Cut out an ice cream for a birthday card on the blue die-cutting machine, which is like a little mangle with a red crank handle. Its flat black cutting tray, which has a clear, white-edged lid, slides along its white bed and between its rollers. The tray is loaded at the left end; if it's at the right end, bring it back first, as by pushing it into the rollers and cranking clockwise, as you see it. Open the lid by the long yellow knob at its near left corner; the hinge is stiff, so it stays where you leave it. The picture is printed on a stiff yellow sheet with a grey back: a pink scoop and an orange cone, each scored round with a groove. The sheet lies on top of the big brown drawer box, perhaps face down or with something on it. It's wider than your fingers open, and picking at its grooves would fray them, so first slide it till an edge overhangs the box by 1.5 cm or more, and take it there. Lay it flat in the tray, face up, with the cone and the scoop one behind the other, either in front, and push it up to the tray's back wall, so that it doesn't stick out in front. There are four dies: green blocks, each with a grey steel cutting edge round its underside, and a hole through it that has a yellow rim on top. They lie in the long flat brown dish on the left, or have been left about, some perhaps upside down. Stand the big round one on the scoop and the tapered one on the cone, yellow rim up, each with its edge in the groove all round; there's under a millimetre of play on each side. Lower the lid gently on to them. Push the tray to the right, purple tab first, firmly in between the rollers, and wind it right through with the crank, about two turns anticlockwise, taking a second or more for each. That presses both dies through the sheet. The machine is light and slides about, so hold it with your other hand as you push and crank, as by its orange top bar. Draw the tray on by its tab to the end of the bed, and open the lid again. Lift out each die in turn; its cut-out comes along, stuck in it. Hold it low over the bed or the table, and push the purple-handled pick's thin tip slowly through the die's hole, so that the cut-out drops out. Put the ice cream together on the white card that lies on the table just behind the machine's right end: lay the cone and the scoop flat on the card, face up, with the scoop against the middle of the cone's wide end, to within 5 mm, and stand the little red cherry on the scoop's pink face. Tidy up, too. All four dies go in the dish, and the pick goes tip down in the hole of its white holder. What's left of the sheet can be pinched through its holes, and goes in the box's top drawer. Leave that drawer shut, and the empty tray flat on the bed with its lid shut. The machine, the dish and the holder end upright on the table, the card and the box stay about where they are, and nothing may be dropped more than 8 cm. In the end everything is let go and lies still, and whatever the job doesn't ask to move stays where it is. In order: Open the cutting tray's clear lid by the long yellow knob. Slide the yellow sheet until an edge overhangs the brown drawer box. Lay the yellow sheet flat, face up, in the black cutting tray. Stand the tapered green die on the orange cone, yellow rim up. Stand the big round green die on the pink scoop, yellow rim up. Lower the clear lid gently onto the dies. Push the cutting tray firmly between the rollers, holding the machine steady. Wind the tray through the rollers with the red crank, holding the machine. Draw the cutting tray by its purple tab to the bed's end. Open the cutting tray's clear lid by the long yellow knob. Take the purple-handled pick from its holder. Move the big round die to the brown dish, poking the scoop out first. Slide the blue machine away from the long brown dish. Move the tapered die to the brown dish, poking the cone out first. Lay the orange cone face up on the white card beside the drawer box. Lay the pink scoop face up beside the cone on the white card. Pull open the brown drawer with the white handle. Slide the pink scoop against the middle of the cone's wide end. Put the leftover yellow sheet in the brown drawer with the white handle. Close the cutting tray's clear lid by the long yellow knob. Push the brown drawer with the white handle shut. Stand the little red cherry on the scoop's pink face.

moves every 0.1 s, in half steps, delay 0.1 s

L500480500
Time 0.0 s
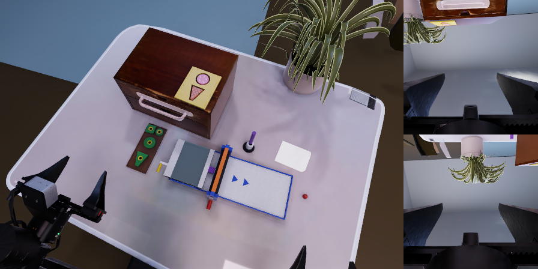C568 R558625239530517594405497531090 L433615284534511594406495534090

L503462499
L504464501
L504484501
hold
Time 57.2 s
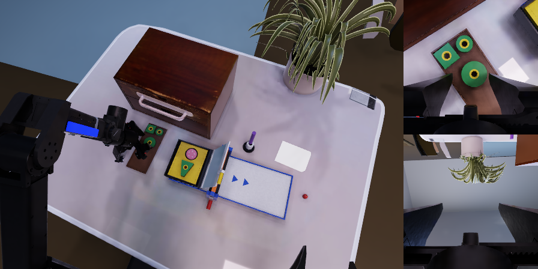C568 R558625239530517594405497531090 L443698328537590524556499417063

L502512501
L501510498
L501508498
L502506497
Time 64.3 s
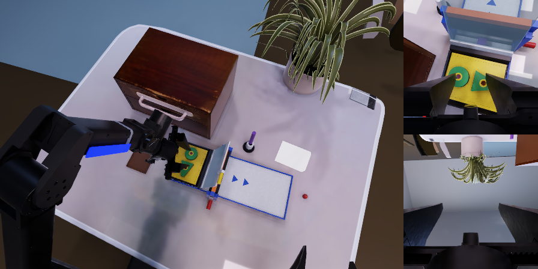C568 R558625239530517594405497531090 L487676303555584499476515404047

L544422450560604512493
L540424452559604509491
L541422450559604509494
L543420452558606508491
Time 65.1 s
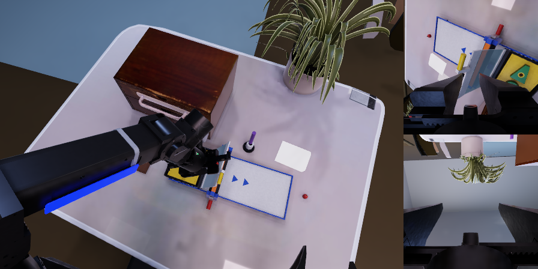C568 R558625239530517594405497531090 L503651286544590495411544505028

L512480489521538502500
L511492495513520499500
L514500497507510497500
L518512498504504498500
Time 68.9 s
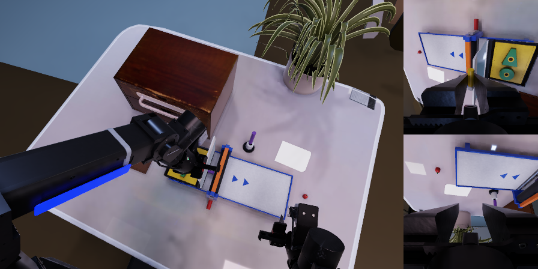C568 R553662258513578561402501520034 L492654288535594498411534531010

R487600559451492508479 L391548539509498523491
R486602556450490509486 L396558538509498523491
R489596541460492509490 L414566534508500517491
R492588526469494506500 L425572529507500514491
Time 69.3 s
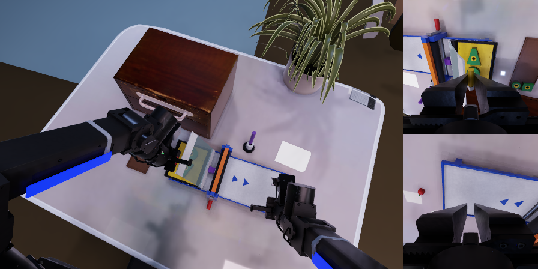C568 R551684270506594532401501514008 L469664296521598503407519532010

R492568512483496503500 L440578524505500513491
R494550508493498503500 L449582521505500513491
R499526509 L463576516505502513491
R499508512 L472570512505502511491
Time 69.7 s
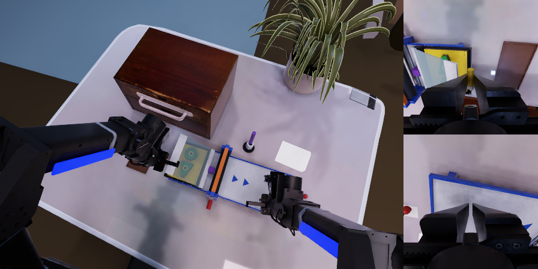C568 R550694270504597524401501512005 L460678299512599506406510532010

R501500513 L482558509504502508491
R500500510 L488550507504502508491
R500500510 L494538505503502507491
R500500510 L494532505503500507491
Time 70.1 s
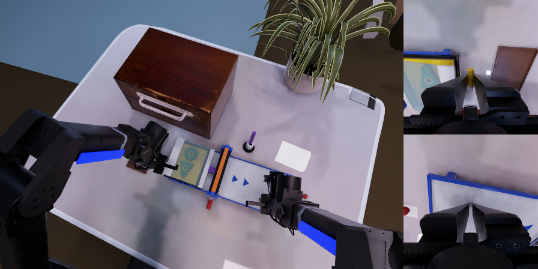C568 R550694271504597525401501512005 L457688300507599507405504532010

R498500506 L495522504
L496516502
L496508502
L497504501
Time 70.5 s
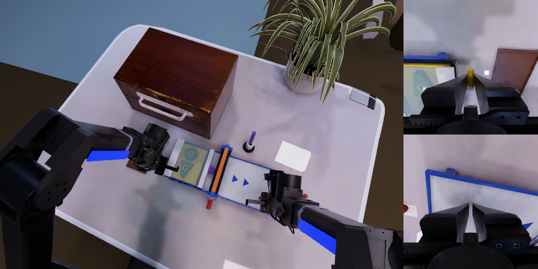C568 R550694272503597525401500512005 L456692300505600508405502532010

hold
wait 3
R502504501 L503500499
R503508502 L508498498499500497491
R502514494 L512498496
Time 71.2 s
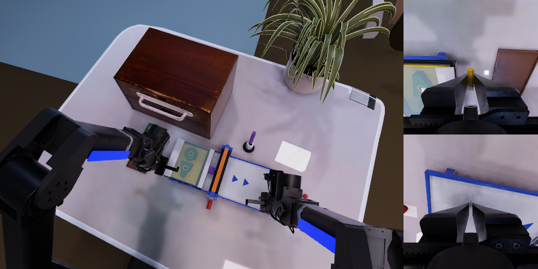C568 R550695272503597525401500512005 L456693300505600508405502532010

R499518487496500499500 L518498495
R498526472490500500500 L524498492
R496534456484500502500 L531498490
R495532458486500500500 L537498489497502493491
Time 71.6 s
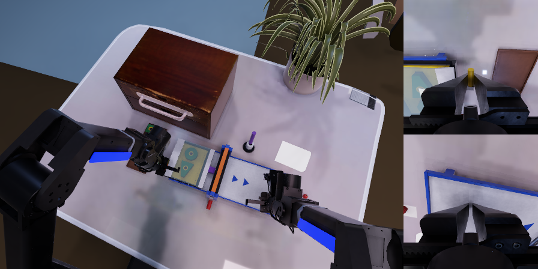C568 R550695272503597525401500512005 L457693300503600509405500532010

R496528463487500501500 L540498488497502493491
R496528463487500501500 L546496485496504488491
R496528463487500501500 L553494483494504484491
R496528463487500501500 L550494483492504483491
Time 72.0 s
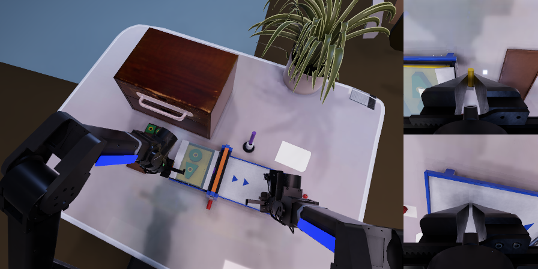C568 R550695272503597525401500512005 L461693299503600509405500532010

R496528463487500501500 L549494485494504481491
R497528462487500501500 L546494485494506481491
R496528463487500501500 L550494483492506480491
R496528463487500501500 L553492483491506477491
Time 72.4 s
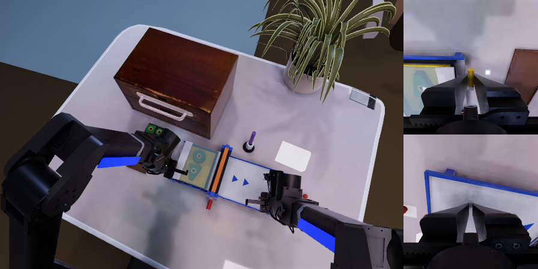C568 R550695272503597525401500512005 L464692298506599508405503532010

R496528463487500501500 L556492482491508477491
R497528462487500501500 L560492480490508476491
R496528463487500501500 L565490479491508474491
R496528463487500501500 L562490480491508474491
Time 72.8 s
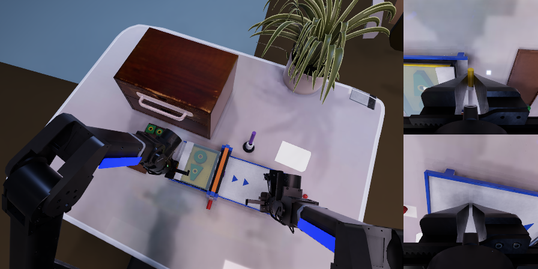C568 R550695272503597525401500512005 L465693297507599508405504532010

R497528462487500501500 L560490480491508474491
R496528463487500501500 L558488482491508474491
R496528463487500501500 L558488482491508474491
R496528463487500501500 L558490482491508474491
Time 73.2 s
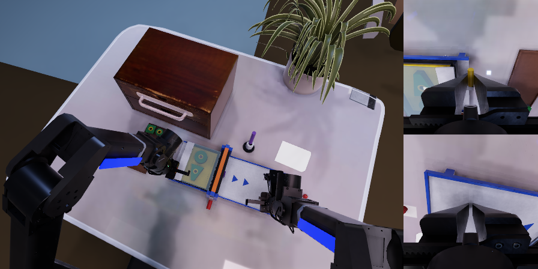C568 R550695272503597525401500512005 L465693297507599508405504532010

R496528463487500501500 L558490482491508474491
R497528462487500501500 L558490482491508474491
R496528463487500501500 L558488482491508474491
R496528463487500501500 L558488482491508474491
R497528462487500501500 L558490482491508474491
R496528463487500501500 L558490482491508474491
R499512487496500499500 L522494493497504491517
R503498509506500499500 L486500507503500507517
R501482506 L487482505504500508513
R501466503 L487460505503498507500
R497464498 L504456498
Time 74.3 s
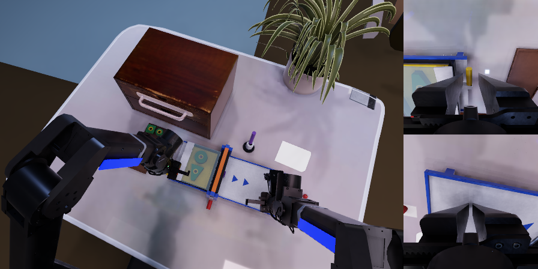C568 R550693272503597526401500512005 L464690298504599510405501532025

R492472497501498498500 L511466495
R481486489500474493500 L540470488494500501500
R472490491503450485500 L570466482492500502500
R455496491507418476511 L603462473492502502505
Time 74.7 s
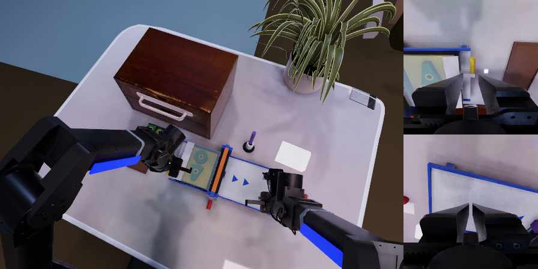C568 R547689271502596527400503499005 L472683298504599510406501533025

R442498492509398470511 L606466466488500504505
R434498491511386466511 L607466464487498505506
R434498491514384466506 L605466467486496507500
R433498488515386464507 L591470470487496508500
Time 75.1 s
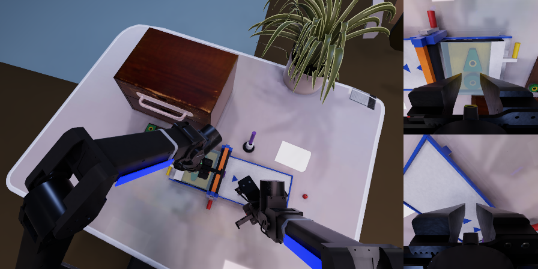C568 R537689269500595532419518445019 L492677295503600506406501535032

R431498487516386462500 L576476470488496507500
R430496486517386461506 L545488477491496506500
R430496486519388462500 L523496484494498505500
R429496488520388460506 L507504490494498505500
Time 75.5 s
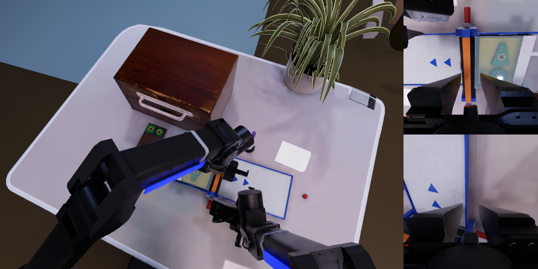C568 R522690265495592539490538408027 L507673291501600502406500534033

R429498488521388459500 L503508492
R431502492522390457500 L500520493
R436502498523392455500 L500530493
R446502504524402458500 L501522496
